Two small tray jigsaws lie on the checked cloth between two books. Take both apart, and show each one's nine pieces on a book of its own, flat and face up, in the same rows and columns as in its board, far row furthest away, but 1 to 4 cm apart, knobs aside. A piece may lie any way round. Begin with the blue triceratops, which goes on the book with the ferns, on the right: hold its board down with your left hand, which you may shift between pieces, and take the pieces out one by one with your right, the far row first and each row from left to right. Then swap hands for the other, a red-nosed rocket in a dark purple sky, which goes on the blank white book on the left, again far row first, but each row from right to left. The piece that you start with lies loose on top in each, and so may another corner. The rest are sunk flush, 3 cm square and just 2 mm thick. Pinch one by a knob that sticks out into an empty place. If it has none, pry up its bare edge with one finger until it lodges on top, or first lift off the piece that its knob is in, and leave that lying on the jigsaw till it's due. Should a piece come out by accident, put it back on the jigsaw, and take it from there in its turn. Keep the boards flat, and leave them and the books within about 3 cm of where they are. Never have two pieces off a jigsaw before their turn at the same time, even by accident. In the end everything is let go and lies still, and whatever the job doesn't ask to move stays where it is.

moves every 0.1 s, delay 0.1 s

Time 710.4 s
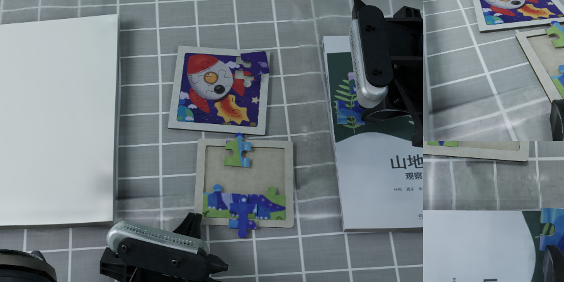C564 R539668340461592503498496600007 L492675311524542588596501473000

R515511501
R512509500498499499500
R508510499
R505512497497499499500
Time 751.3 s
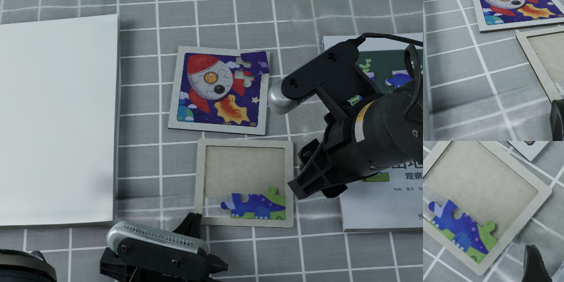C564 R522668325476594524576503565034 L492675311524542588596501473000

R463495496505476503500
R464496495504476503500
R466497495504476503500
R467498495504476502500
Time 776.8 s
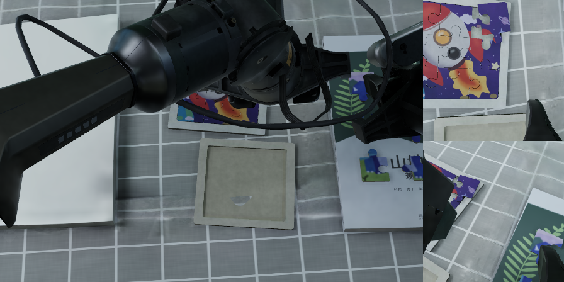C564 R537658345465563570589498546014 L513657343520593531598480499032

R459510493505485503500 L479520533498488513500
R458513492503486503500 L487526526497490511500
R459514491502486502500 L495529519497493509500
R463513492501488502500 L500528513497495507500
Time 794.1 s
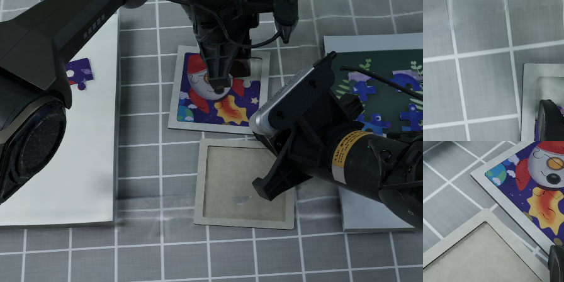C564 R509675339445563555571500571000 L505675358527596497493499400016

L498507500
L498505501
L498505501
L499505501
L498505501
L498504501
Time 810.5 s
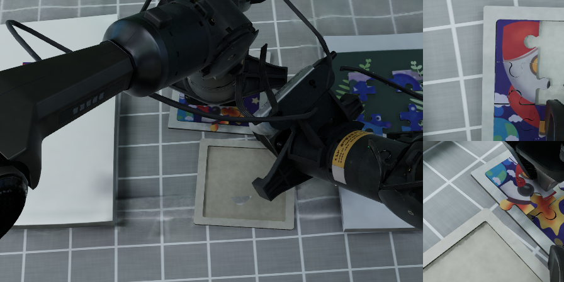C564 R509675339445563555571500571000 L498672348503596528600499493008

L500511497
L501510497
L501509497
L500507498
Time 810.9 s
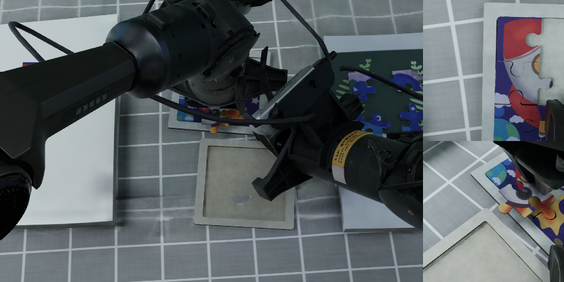C564 R509675339445563555571500571000 L498674348502596527600500492008

L500504499
L500502500
hold
hold
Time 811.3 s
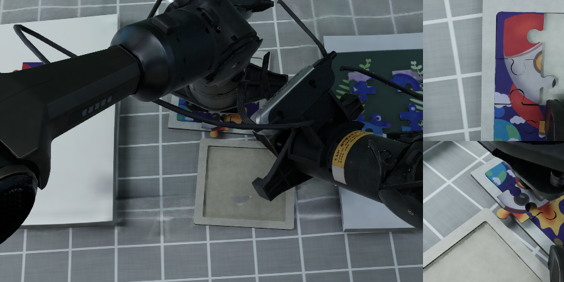C564 R509675339445563555571500571000 L498675348502596527600500492008

hold
L501491501501501498528
L502482503503500497528
L502483503503508497517
L502485503503516498500
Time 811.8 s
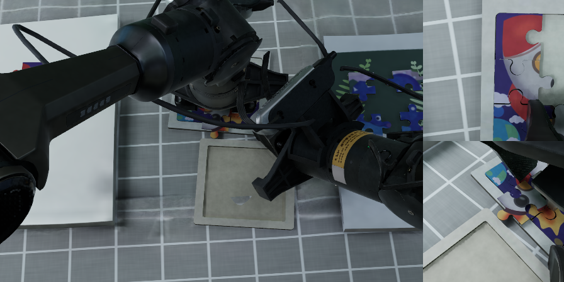C564 R509675339445563555571500571000 L499673348503596529600499491033

L501489503502523499500
L501492503501525500500
L500492505501525500500
L500492505502525499500
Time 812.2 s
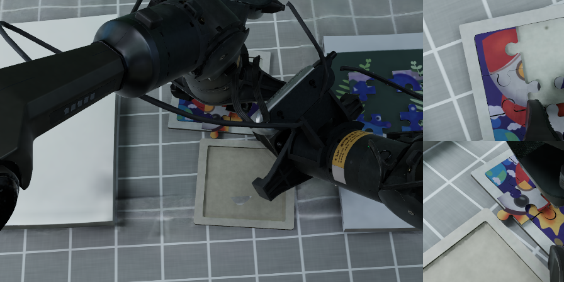C564 R510675339445563555571500571000 L499672348509596527595500468033

L499492505502525499500
L499492505502525499500
L499492506502525499500
L500492506502525499500
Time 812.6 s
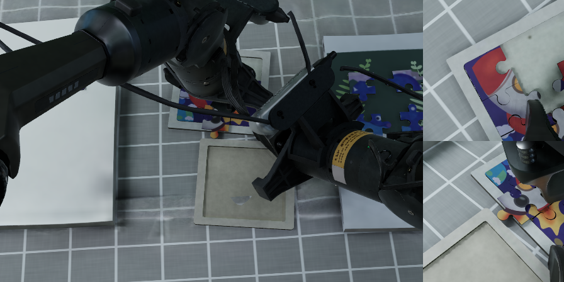C564 R510675339445563555571500571000 L499672349517596523579501439033

L500492506502525499500
L500492507502525499500
L500492507501525500500
L500494506501525500500
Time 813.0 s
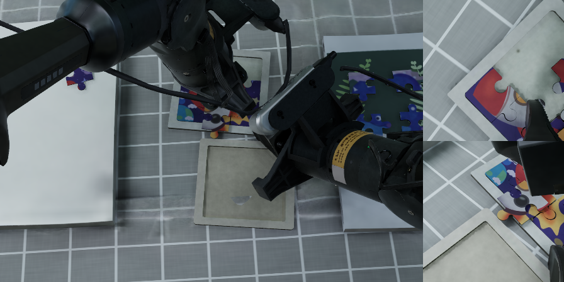C564 R510675339445563555571500571000 L498671351523595519559502419033

L499496504500525500500
L499497503500525500500
L499497503500525500500
L500496503500526500500
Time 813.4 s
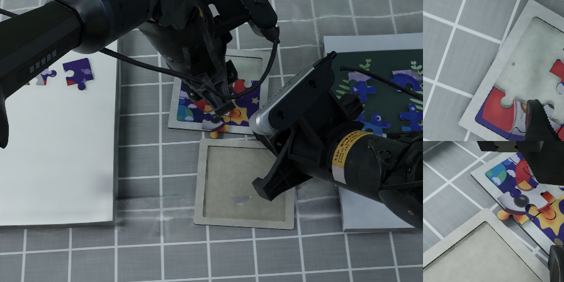C564 R510675339445563555571500571000 L498671352526596513534503406033

L500496503500526500500
L500496502500526500500
L500497501500525500500
L500497500500525500500
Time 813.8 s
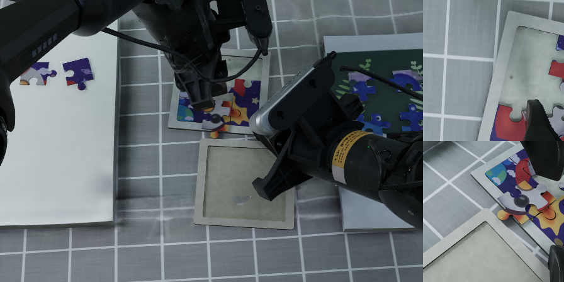C564 R510675339445563555571500571000 L497672353528596506506505400033

L500497500499517500500
L500496500499509499500
L500495500499503498500
L500495500
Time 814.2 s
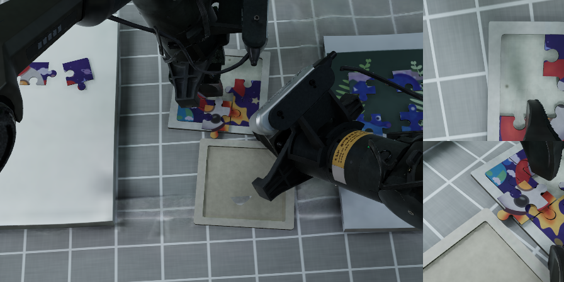C564 R510675339445563555571500571000 L497672353528596502492505400033

L500495500
L500495500
L500495500
L501496500
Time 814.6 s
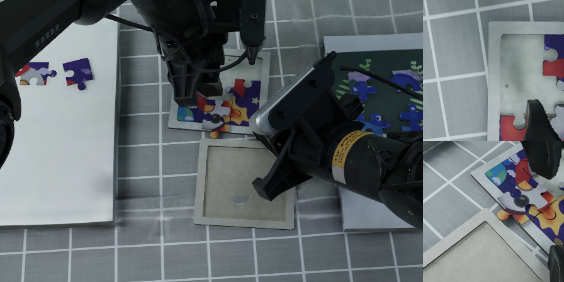C564 R510675339445563555571500571000 L497672353529596501492504400033

L501496501
L501497501
L500498501
hold
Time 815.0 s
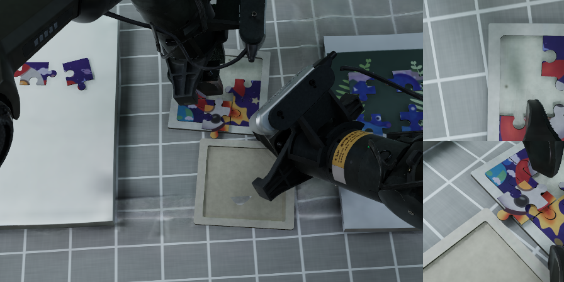C564 R510675339445563555571500571000 L497671353529596501491504400033

hold
L500503499499500501481
L499507499498500501481
L499510498498500502489
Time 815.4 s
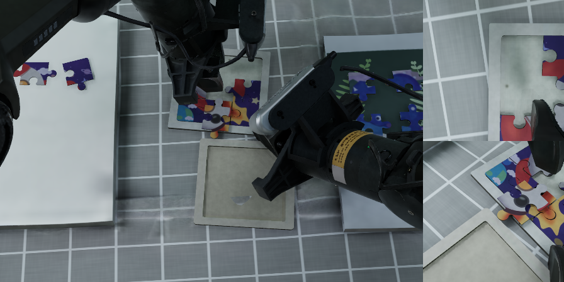C564 R510675339445563555571500571000 L497671353529596501491504400017

L498513498497500502500
L498515497497500502500
L498515497497500502500
L498514497497500502500
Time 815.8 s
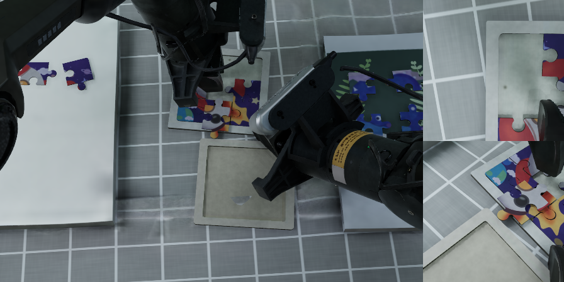C564 R510675339445563555571500571000 L497673353528596499491502400016

L498512498498500502500
L498509498
L499507499
L498507499
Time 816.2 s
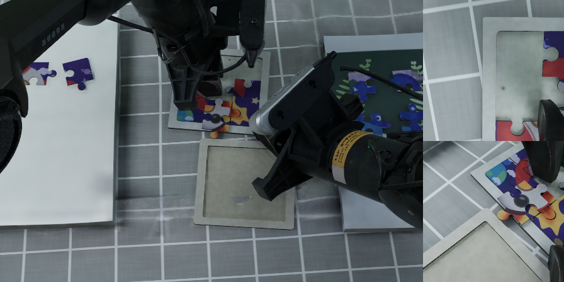C564 R510675339445563555571500571000 L497675352528596498491500400016

L498507499
L498506499
L499506499
L499504499
L499502500
hold
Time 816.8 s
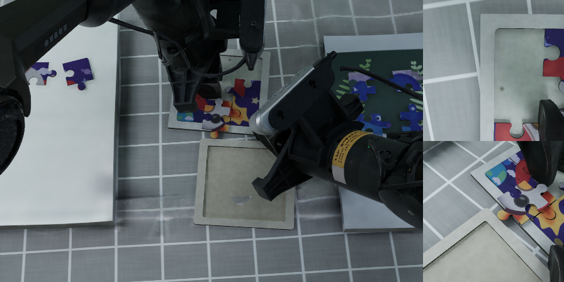C564 R510675339445563555571500571000 L497676352527596497491500400016

hold
L499501500500500500490
L499501500500500500490
hold
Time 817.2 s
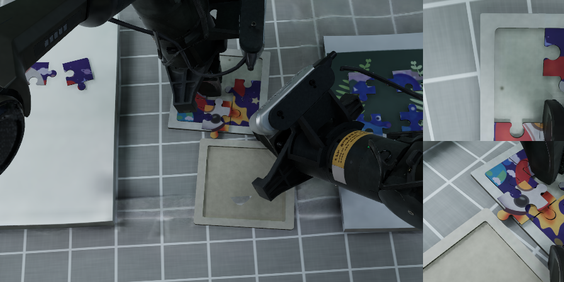C564 R510675339445563555571500571000 L497676352527596497491500400008

hold
L500496500
L501492501501500499500
L502484503503500498500
L502477504505500497500
L502478504505500497500
L502483502503500498500
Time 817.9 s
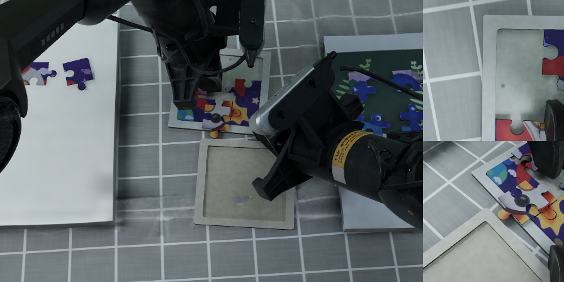C564 R510675339445563555571500571000 L497672353528596500491502400008

L501491501
L501493500
L501493501
L501493501
L501494501
L501494501
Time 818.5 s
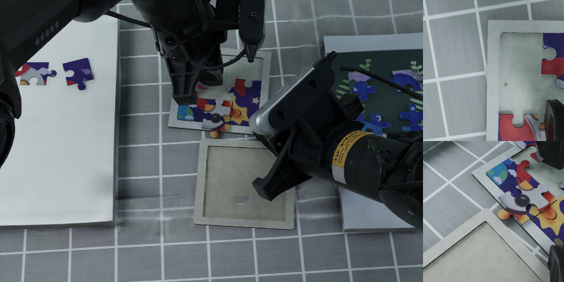C564 R510675339445563555571500571000 L497671353529596500491503400008

L501496500
L501497501
hold
hold
